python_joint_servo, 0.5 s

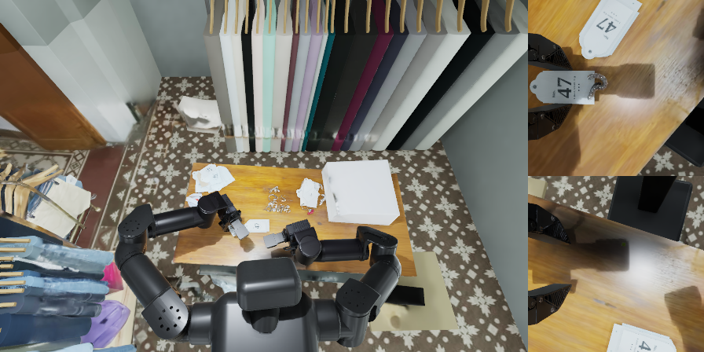R joints -58 -46 91 -137 36 76 88, 295 -130 57, 0 -1 -100, 97 26 0, 55. L joints -87 45 -110 -110 -10 11 -68, 396 141 44, 0 0 -100, -55 83 0, 47. Camera 11 6 1285, 46 -1 -89, -2 -100 1
right.servo_j([-1.010, -0.796, 1.588, -2.389, 0.621, 1.329, 1.533])
right.gripper.move(0.055)
left.servo_j([-1.523, 0.791, -1.921, -1.914, -0.180, 0.194, -1.184])
left.gripper.move(0.047)

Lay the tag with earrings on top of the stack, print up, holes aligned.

right.gripper.move(0.056)
left.servo_j([-1.461, 0.713, -1.860, -1.967, -0.110, 0.557, -1.189])
left.gripper.move(0.042)
